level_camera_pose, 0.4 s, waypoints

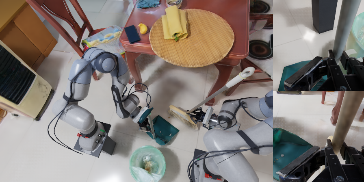R 220 1264 502, -82 29 49, 48 -11 87, 19. L -64 1228 357, 63 50 -59, -68 -1 -74, 19. Camera 1498, -13 86 50, 99 15 0
R555816376418529549548489587019 L484807339563550441432499426019

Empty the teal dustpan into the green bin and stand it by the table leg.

R553817374418529550549489587000 L485807341562550440432496426000
